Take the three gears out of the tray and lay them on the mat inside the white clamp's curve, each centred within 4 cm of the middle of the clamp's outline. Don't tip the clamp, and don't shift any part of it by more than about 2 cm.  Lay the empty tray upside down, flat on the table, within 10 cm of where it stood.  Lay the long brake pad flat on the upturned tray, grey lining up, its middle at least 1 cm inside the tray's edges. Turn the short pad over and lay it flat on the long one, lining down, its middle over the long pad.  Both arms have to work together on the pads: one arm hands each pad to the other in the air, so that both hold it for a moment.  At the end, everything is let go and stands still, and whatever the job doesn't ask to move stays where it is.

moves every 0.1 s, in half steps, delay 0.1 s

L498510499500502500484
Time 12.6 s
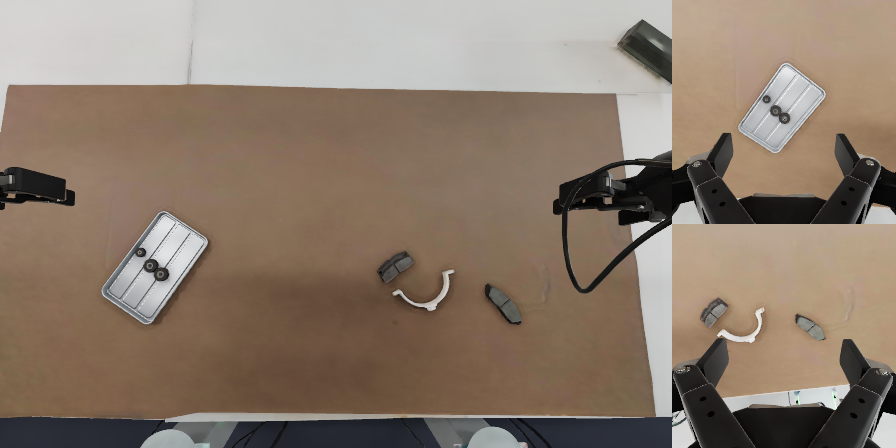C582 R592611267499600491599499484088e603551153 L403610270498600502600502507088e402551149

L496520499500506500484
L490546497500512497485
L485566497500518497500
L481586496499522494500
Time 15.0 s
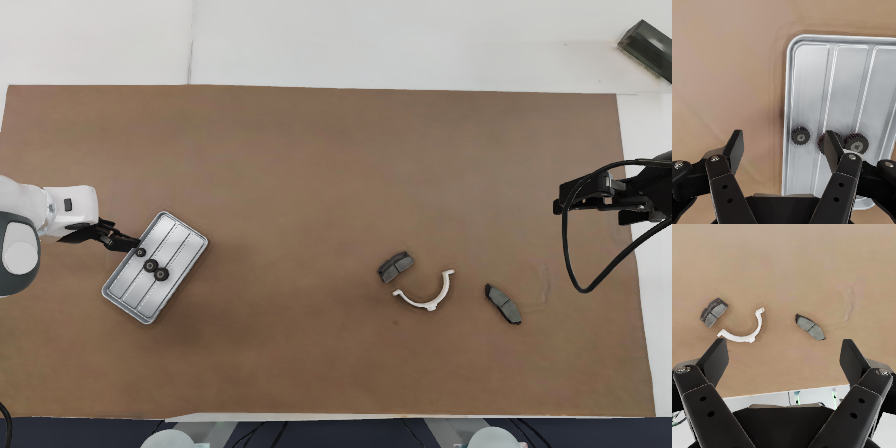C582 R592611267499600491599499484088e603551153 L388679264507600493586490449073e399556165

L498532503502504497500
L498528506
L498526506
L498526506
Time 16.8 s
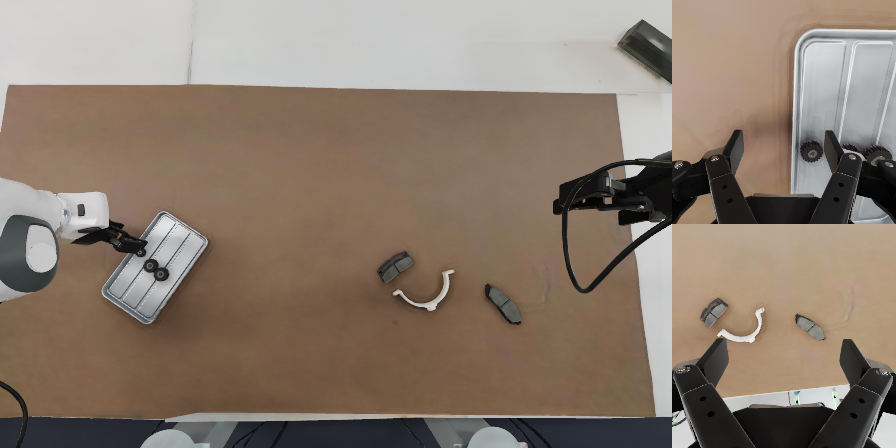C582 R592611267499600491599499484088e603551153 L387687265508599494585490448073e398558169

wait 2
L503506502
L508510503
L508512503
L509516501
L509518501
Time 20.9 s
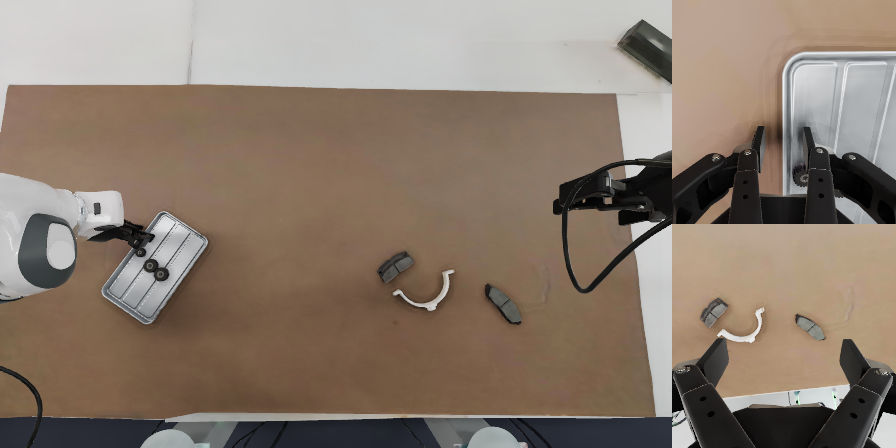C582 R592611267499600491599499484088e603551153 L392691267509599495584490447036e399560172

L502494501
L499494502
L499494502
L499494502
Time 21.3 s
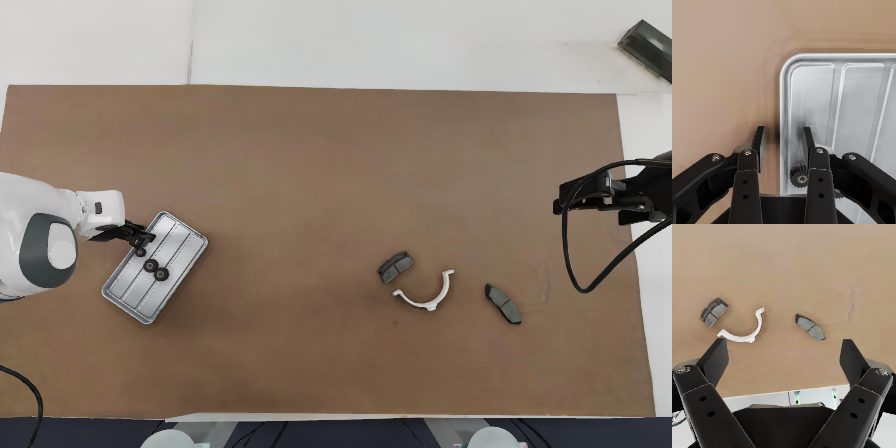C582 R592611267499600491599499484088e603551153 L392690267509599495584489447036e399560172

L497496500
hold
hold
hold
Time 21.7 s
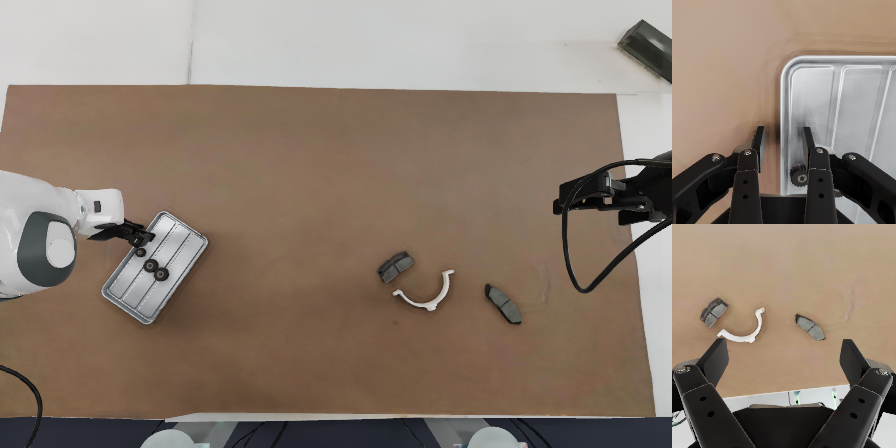C582 R592611267499600491599499484088e603551153 L392690267509599494584489448036e399560172

L498500499499500502464
L498500499499500502464
L498498499499500502466
L497500500499500502484
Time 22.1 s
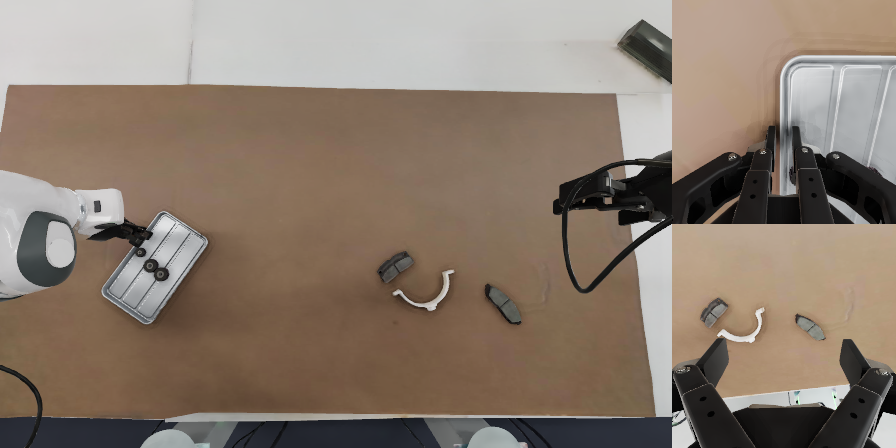C582 R592611267499600491599499484088e603551153 L392690267509599494585489448010e399560172

L497500498
L497500500
L498494499
L498490499
L507476493
L519462487
L539452474500492503496
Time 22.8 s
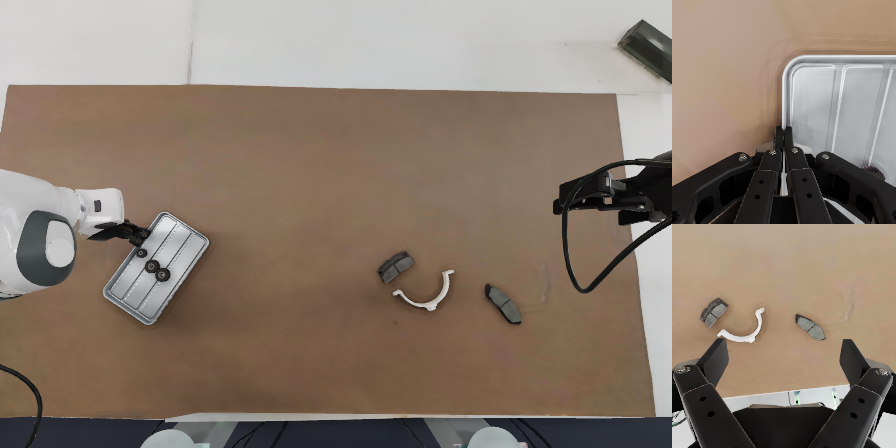C582 R592611267499600491599499484088e603551153 L393689267510599493585488448004e400559171

L555444461502486501496
L566448446502478501496
R498500499 L572454434500472503496
R487508498500502500460 L572462426500466503496
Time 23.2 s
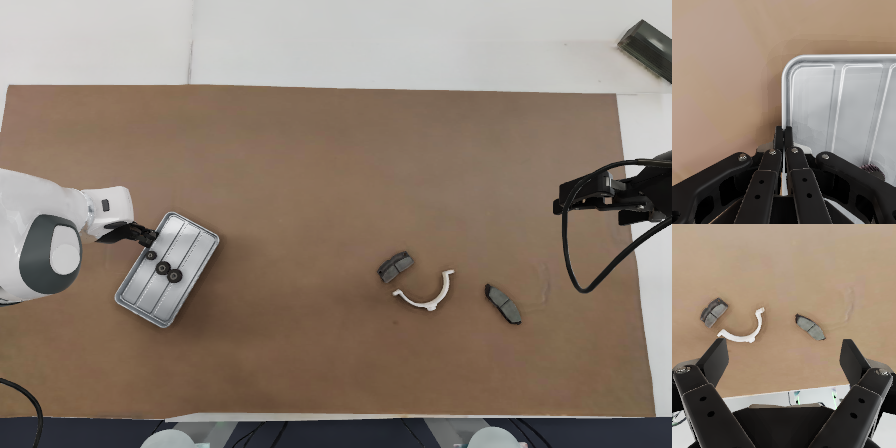C582 R592611267499600491599499484088e603551153 L402684264510599494589488456004e401557167

R475514497500504500460 L574468425503464502496
R450526494501510498460 L571474428505464503496
R431538493503514500475 L572476431505464503496
R417546492503516500490 L570478432505464503496
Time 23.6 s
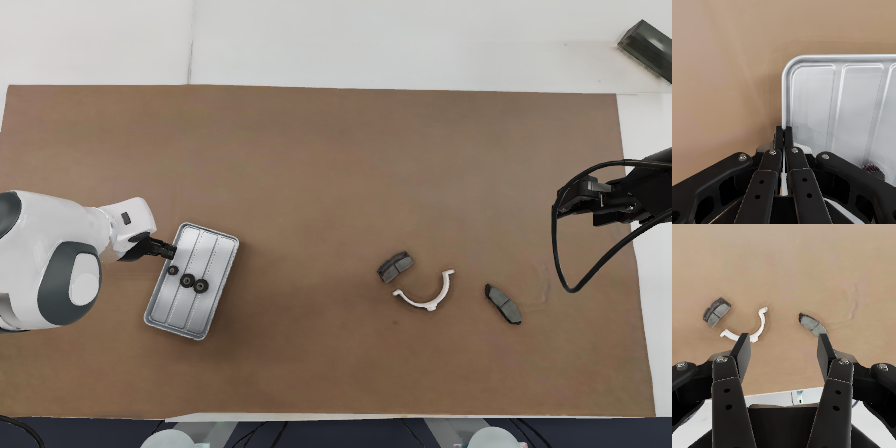C582 R589612267499600490598499482052e603551153 L414681256511599494596488475004e403553158

R414550490503516500500 L571480435506464502496
R415552488504518501500 L570482437506462502496
R417550489504518501500 L570484437506462502496
R417550489504518501500 L571484438506462502496
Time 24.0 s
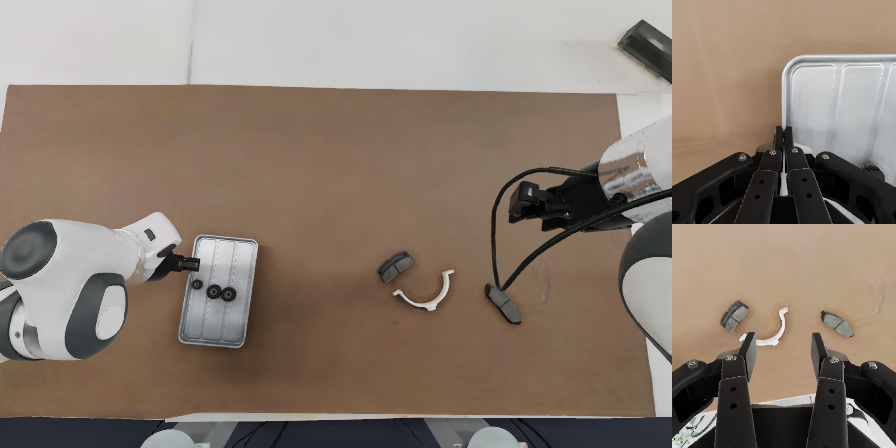C582 R574620266500600492597498474047e600551153 L428680247511599495599489497004e405551150

R415550488504518501500 L573484439507462500496
R415550488504518501500 L572484441509462501496
R415550488504518501500 L572486441507462500496
R417550489504518501500 L572486441507462500496
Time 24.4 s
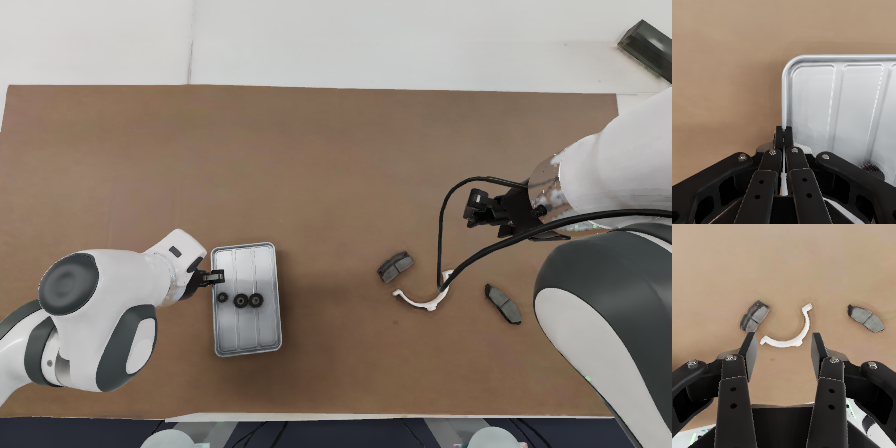C582 R563626264499600493595498467047e599551154 L439679240510599497598491515004e406550145

R418548491504518501500 L572486441507462500496
R419548493503518500500 L571488442508462499496
R419548493503518500500 L571490442508462499496
R419550493503518500500 L571492442508460499496
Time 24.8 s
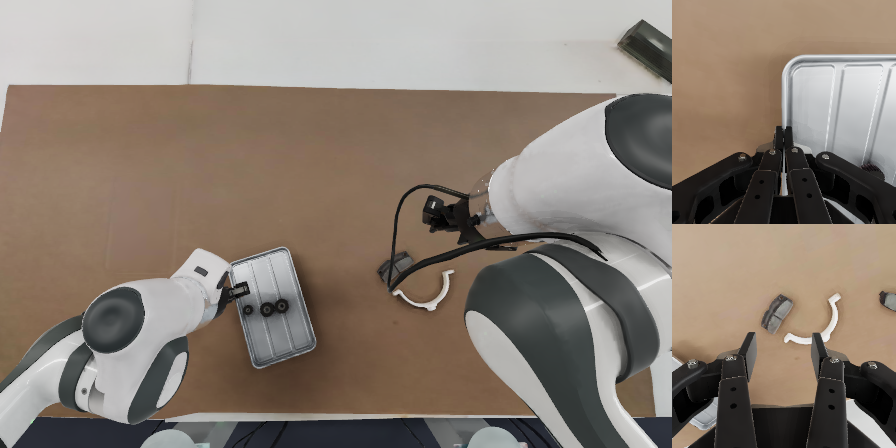C582 R549633263498600494591499460047e596552156 L452679232509600499594492534004e408549140

R419550496506518499500 L571492445507460497496
R420550495506518499500 L571492445507460497496
R422548496505518496500 L570494447507462497496
R424548497506518495500 L572496448507462497496
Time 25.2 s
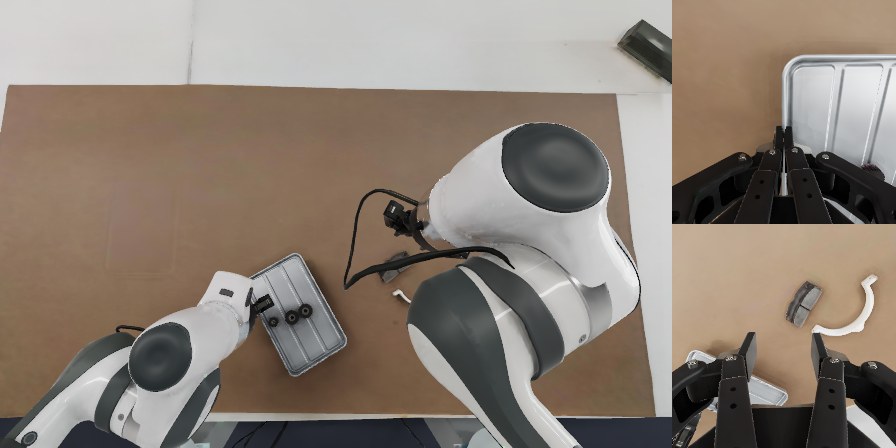C582 R536640261497600494588500452047e593554159 L464680224508600501585493553004e410549137

R422548499506518495500 L570498450507462497496
R421546500506516495500 L569502451508462499496
R420546505507516497500 L570506454508464499496
R421542507507516497500 L564516459508474499496
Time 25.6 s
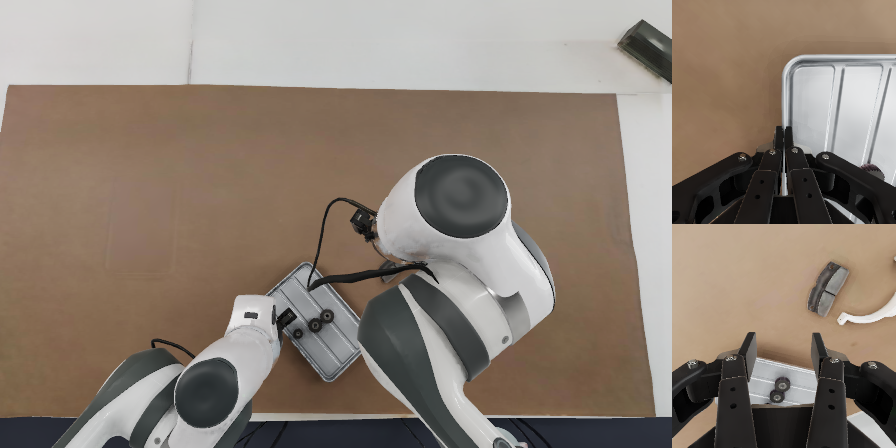C582 R524647258498600495583499445047e590556163 L476681215507600503572493569004e412549135

R426538511507516497500 L555524468508484499496
R439528513505512496500 L542526479506490499496
R448522514504510498500 L530530489504496498496
R455516515506510499500 L522530496
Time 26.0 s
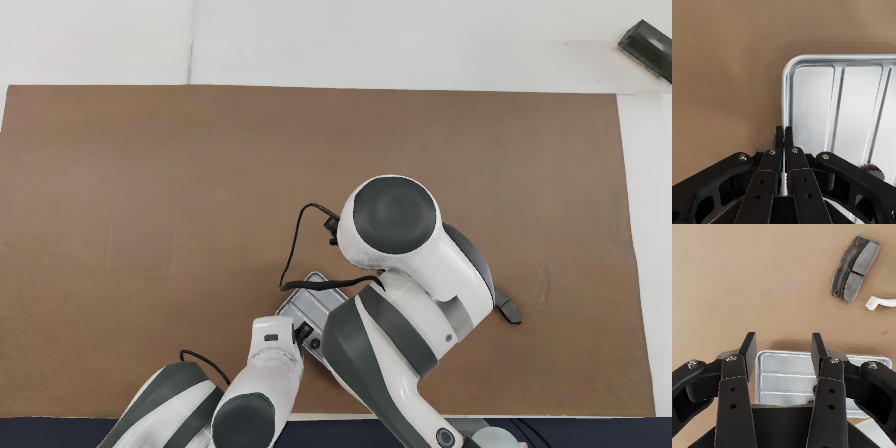C582 R514654257498600496579499439047e586558166 L484683209506600505565492576004e414550135

R461514516506508499500 L519526501
R465512514507508497500 L518524503
R471510513507506497500 L515520503
R473508513506506499500 L514518505
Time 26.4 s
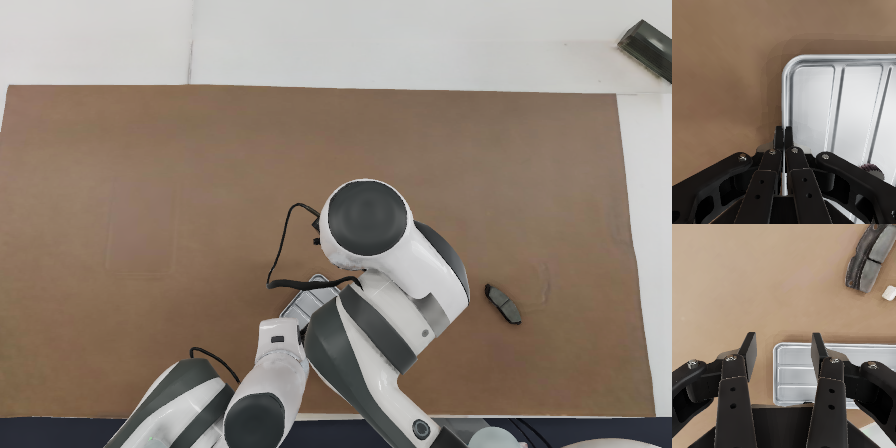C582 R508656257498600497577499436047e584560169 L486687207506600505564492576004e415550138

R475508514504504498500 L511518508
R478508514504504498500 L510518507
R480506515504504498500 L509516509
R485502514504504498500 L507516507
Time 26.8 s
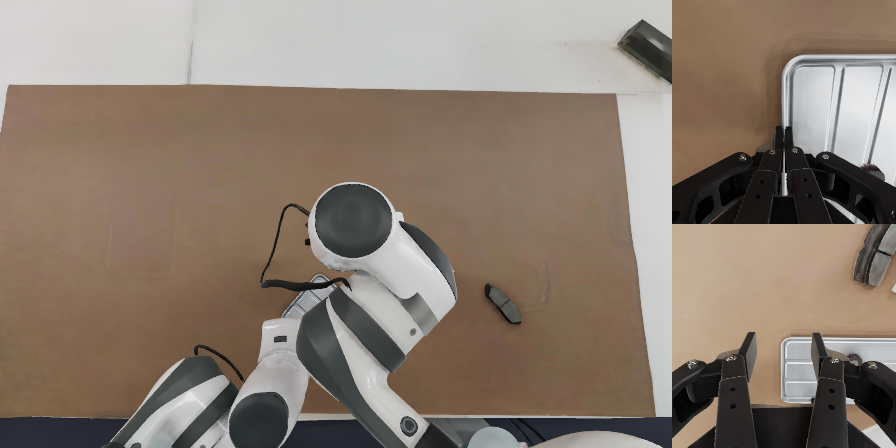C582 R506658257498600497576499435047e583561170 L487688207506600505564492576004e416550140

R491500513504502498500 L505516506
R493498513506502499500 L505516506
R493498513505502496500 L505514506
R495498511505502496500 L505512506
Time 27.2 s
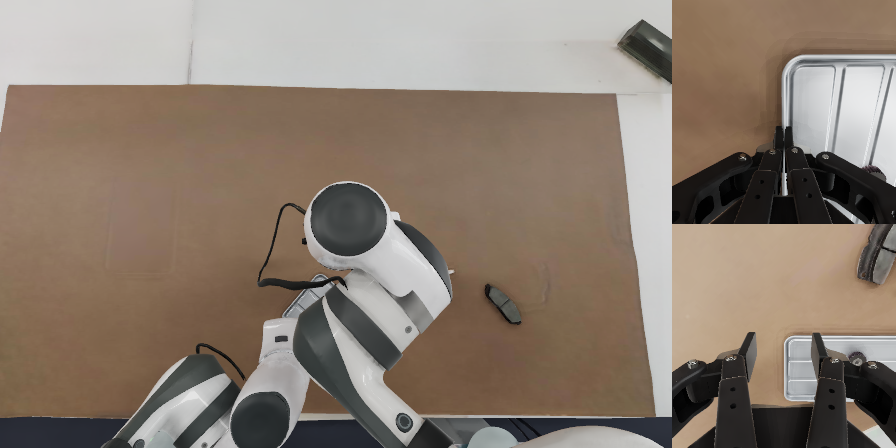C582 R505658257498600497576499435047e582562171 L487689207506600506564492576004e416551141

R495498511 L505512506
R495498511 L505510506
R495498511 L504510505
R495498511 L502508504
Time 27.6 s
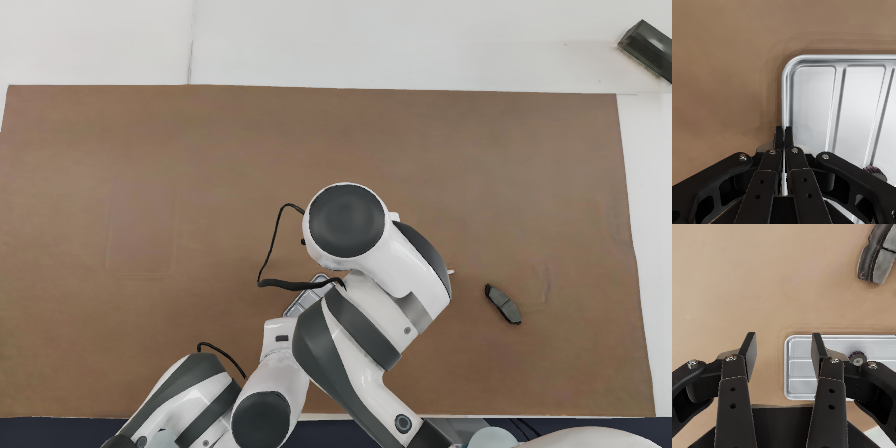C582 R505658257498600497576499435047e582562171 L487689208506600506564491576004e416551142

R494498508 L502506504
R495500507 L502506504
R498500503 L502506504
L502506504
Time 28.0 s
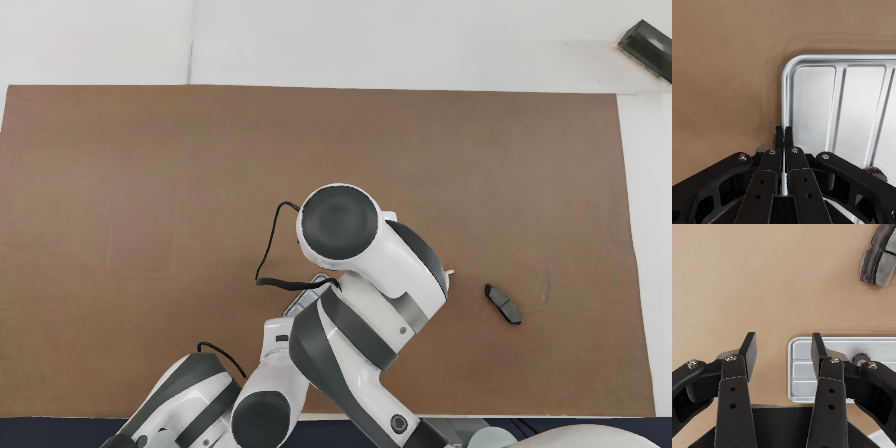C582 R504658258499600499575500434047e582562171 L487690208507600506564491576004e416551142

L502506504
L500506503
L500506503
L500506503
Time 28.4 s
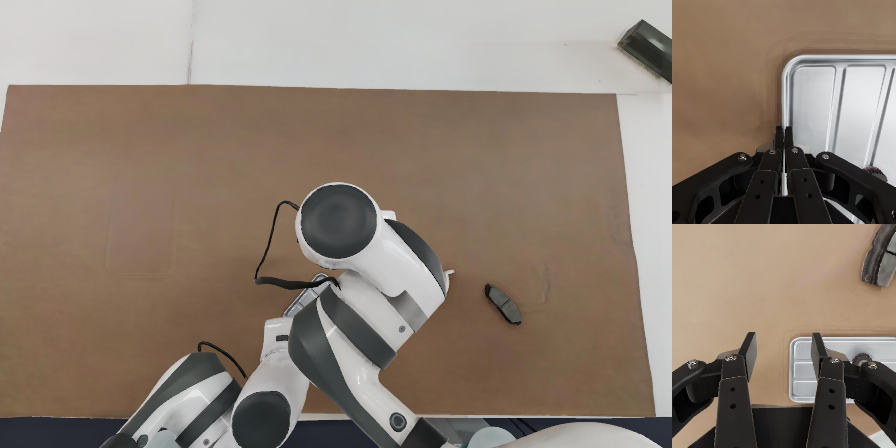C582 R504658259499600499575500434047e582563171 L487690208507600506565491576004e416551142

L500506503
L500506503
L500506503
L500506503501500498522
L500506503501500498522
L500506503501500498522
L497506500500500500508
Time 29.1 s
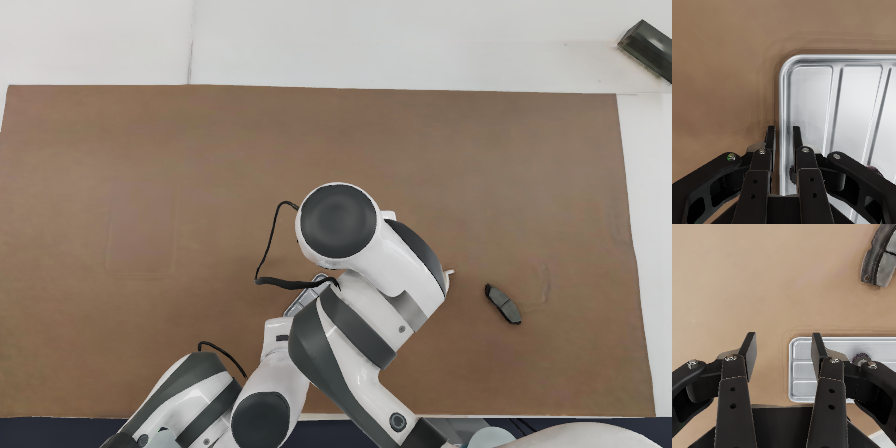C582 R504658258499600499575500434047e582563171 L488689208507599507564490576022e416551142

L497506498
L497504498
L497502498
L497502498
L496502499
L496502499
L496502499
L497502498
L497502498
L497496498
L494488498
L485474497500504500500
L477460498500508500500
R501500496 L460448498500520500518
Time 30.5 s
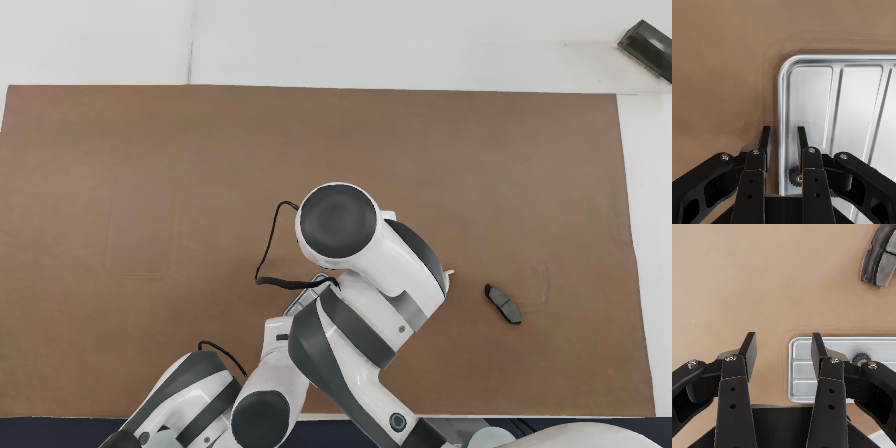C582 R504658258499600499575500434047e582563171 L488690209508599507565490576026e416551142

R500502493 L441440500502532501518
R500506473 L428440500502544501518
R498512454 L426444496502550501500
R497520429500502500500 L428450498502554501500
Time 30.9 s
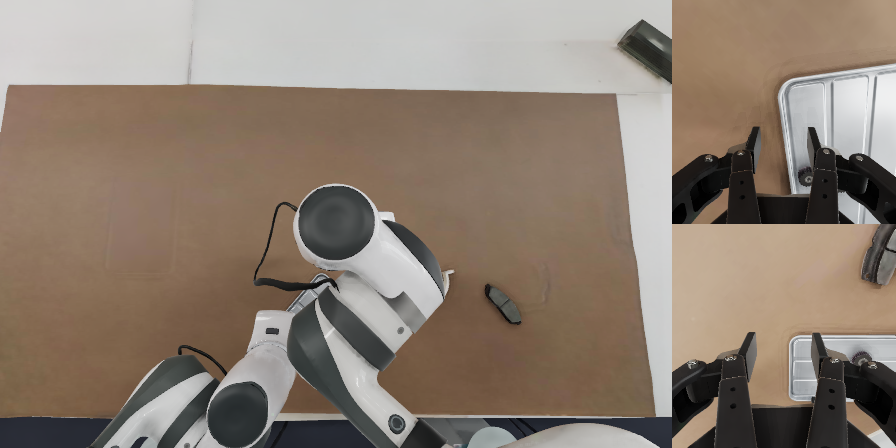C582 R503658257499600499575500434047e582562171 L482685211508600505576490565044e414550137

R498526410 L434454499500556500500
R501528400 L440458501500558497500
R501528395503504502500 L443460504498558496500
R504530395504504505500 L445462505498558496500
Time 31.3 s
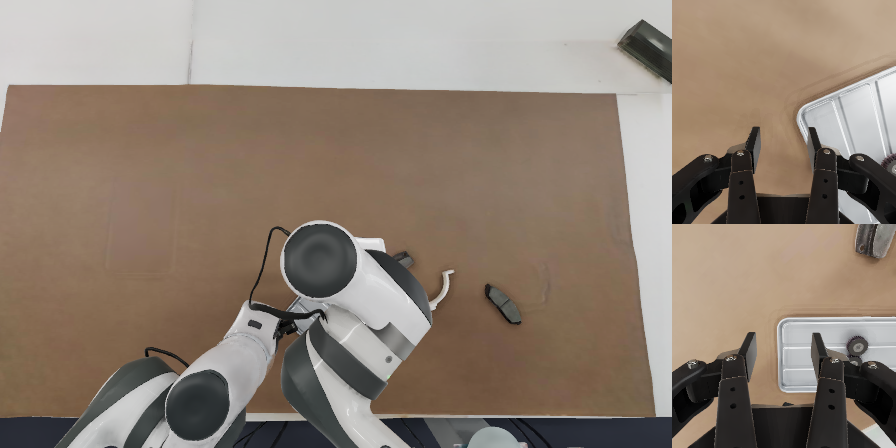C582 R501662247501600498575498434047e582560167 L472680215508600504591491541045e410549132

R506530396504504505500 L448464507498558496500
R506534396501506506500 L451462509496558495500
R504534395501506506500 L456462513496558495500
R503536396500506507500 L460460518496560495500
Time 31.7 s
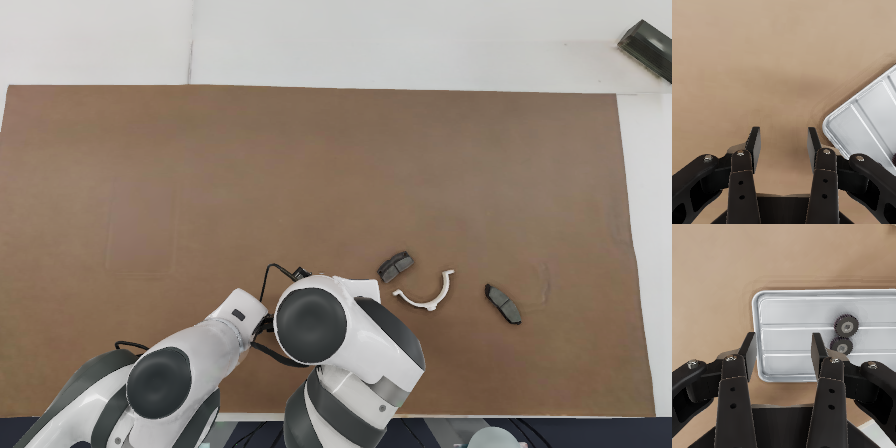C582 R500668231502600499574498433047e583556160 L461678220508600501599492510045e407549132

R502538398500506507500 L463460520496560495500
R502542401500506507500 L464460523498560496500
R503544404498508506500 L463464528498560496500
R502550411498508506500 L463466530497560498500
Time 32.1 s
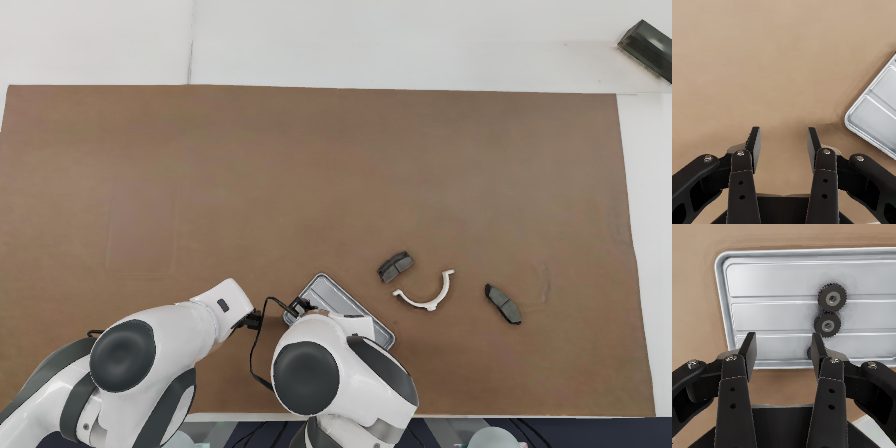C582 R498673220502600500574499433047e583555156 L455675224509600498599491486045e405549132

R503550421498506506500 L466470530497558498500
R505538442500506507500 L477478523497546498500
R507536456500506507500 L481484523497542498500
R508534469500504507500 L484488523496542499500
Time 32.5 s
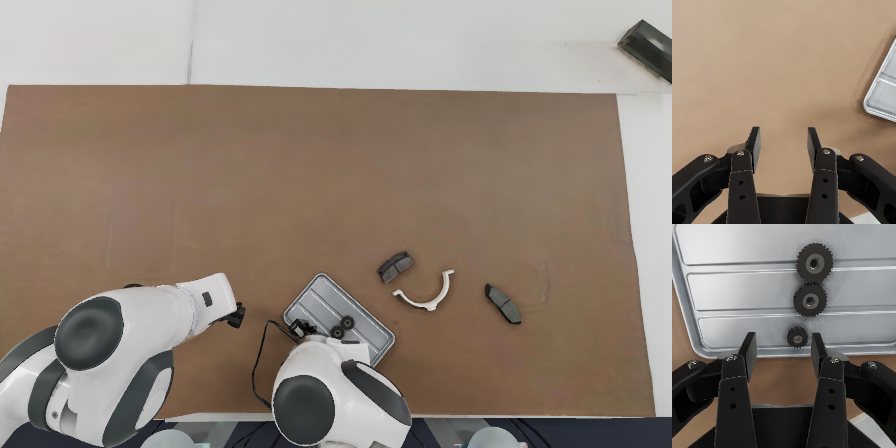C582 R498681209501600499573498432047e582554154 L449672229509600497592491462045e404549134

R506534475501504506500 L483488524496540499500
R504526481501504506500 L489488519496532499500
R502526484 L490490517496528499500
R501524491 L492490514496526499500
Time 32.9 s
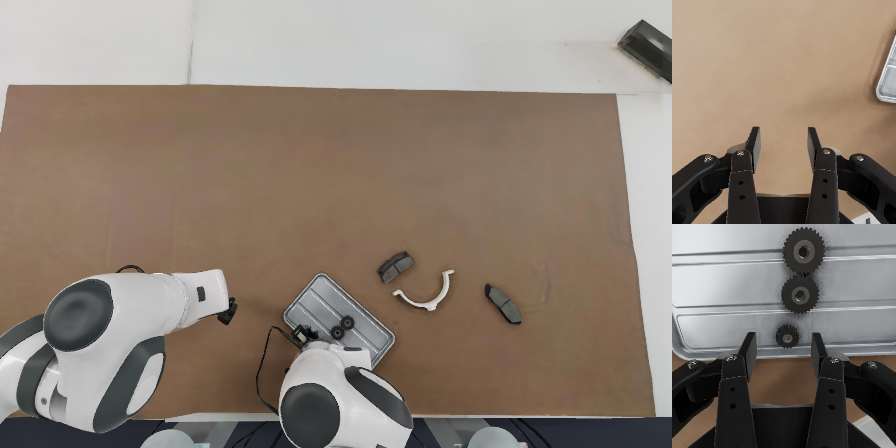C582 R498685206500600499572499431047e582554154 L446671232507600496585491448045e404549136

R500526493 L492488514496524499500
R500528497 L491488513496524499500
R500530497 L493488510497520498500
R498532499 L494490508497518498500
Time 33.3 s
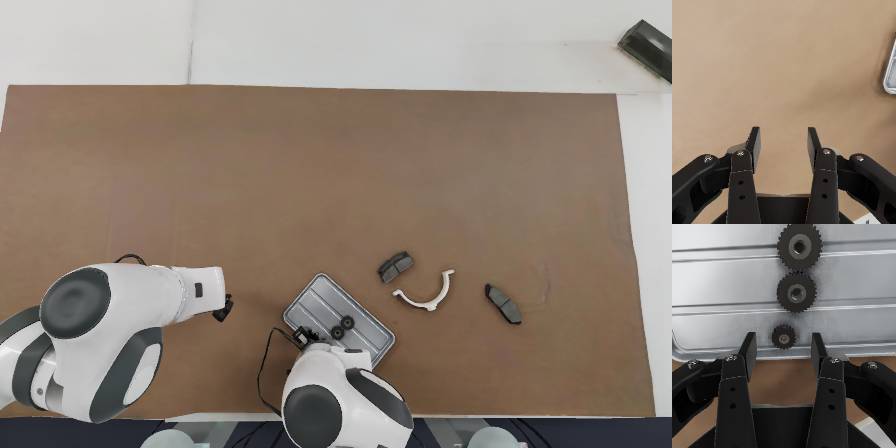C582 R498686205500600499572499431047e582555154 L444670234506600495580492441045e404549138

R500528500 L498490503497514498500
R500524500 L502492501496510499500
R502518501 L503492500496508499500
R502514501 L503492500494508498500
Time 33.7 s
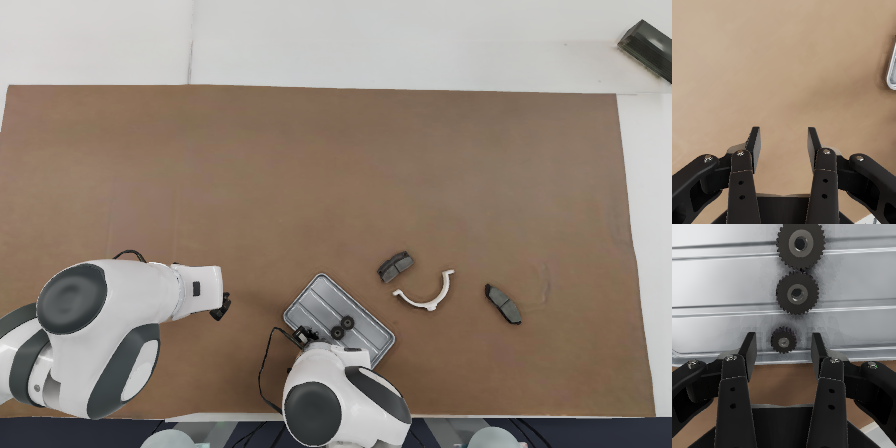C582 R498689205500600499572499431047e581555156 L443670235506600495578492438045e404549138

R502514501 L503490500495508497500
R502512501 L503490500497508498500
R502512501 L503490500497508498500
R502512501 L503490500497508498500
R502512501 L503490500497508498500
R502512501 L503490500497508498500
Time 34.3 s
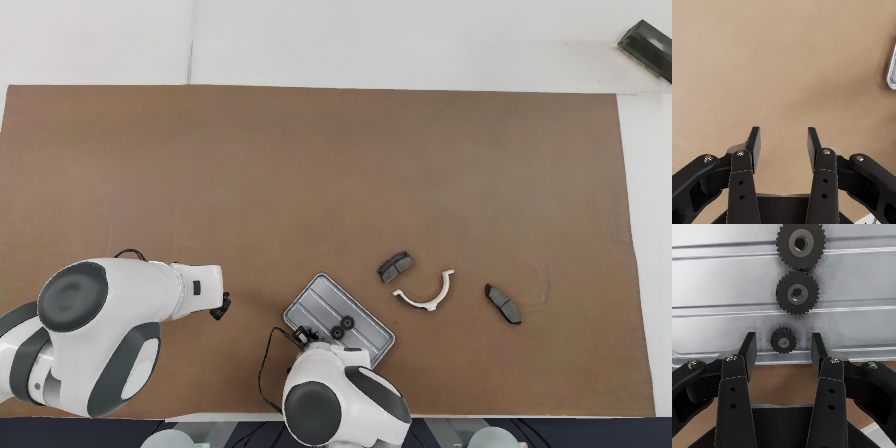C582 R498689205500600499572499431047e581555156 L443670235506600494578492438045e404549139

R502512501 L504490498497508498500
R502510501 L504492498497506498500
R502506501 L504494498
L505498496
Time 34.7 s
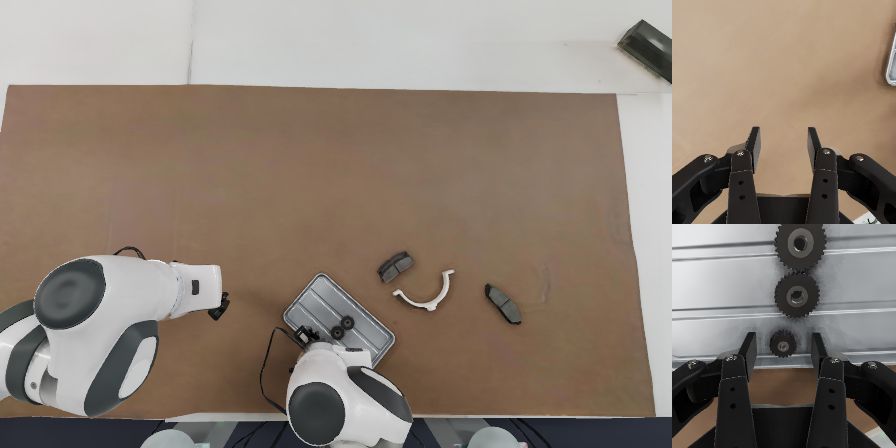C582 R498690205499600499572501430047e581555156 L443670235506600494576491436045e404549139

L505498496
L505498496
L505498496
L505498496
L507498497
L507498497
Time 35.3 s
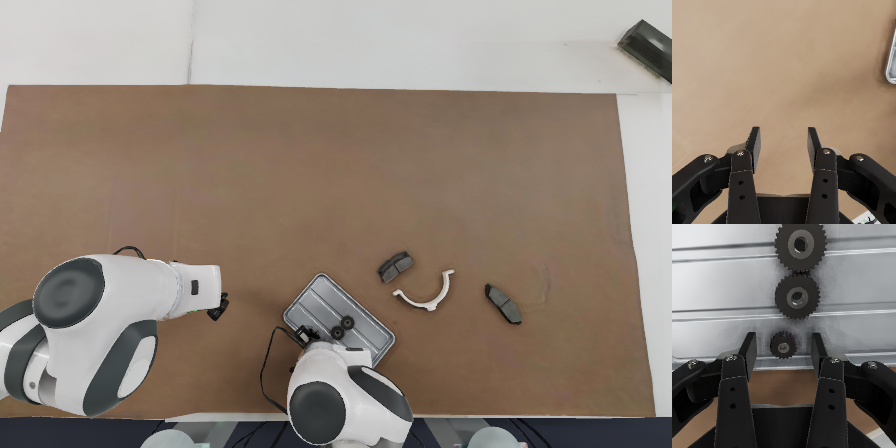C582 R498690205499600500572501430047e581555156 L443669235506600493576491436045e404549139

L506498499
L506500499
hold
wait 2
R500500500500500500460
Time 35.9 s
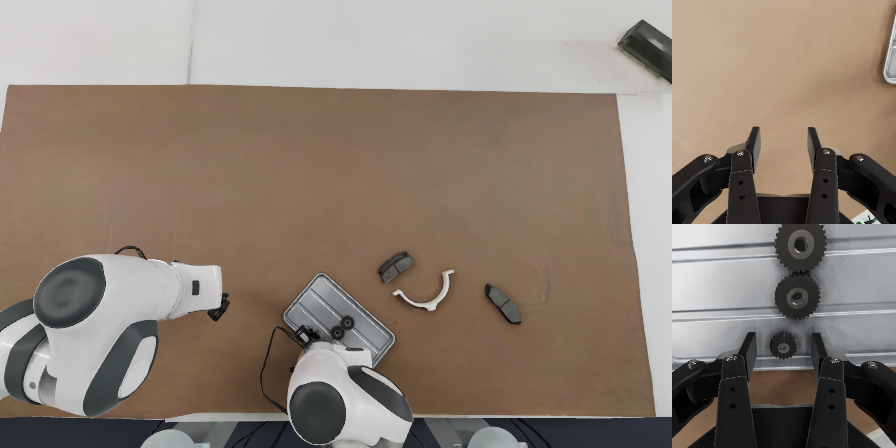C582 R498690205499600500572501430047e581555156 L443669235506600493576491435045e404549139

R500500500500500500460
R500500500500500500460
R500498500500500500471
R500496500498500499479
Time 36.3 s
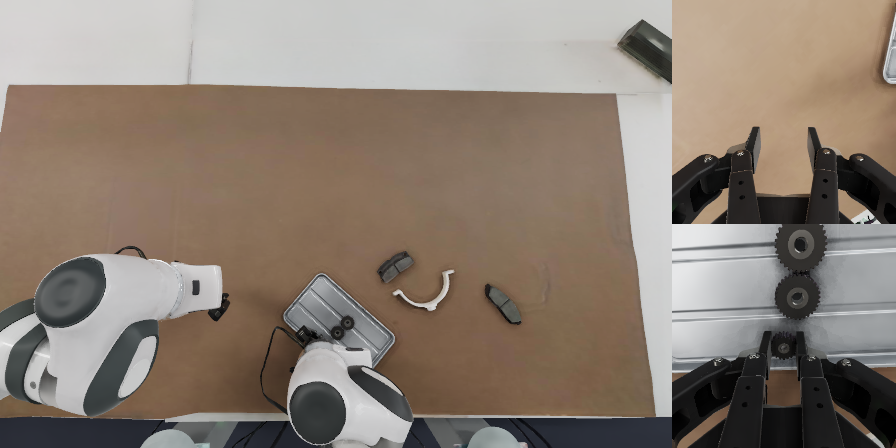C582 R498690205499600500572501430021e581555156 L443669235507600493576490435045e404549139

R500494500500500500479
R503480502500500500479
R507466505
R522450514498494499490
R538432520498490499490
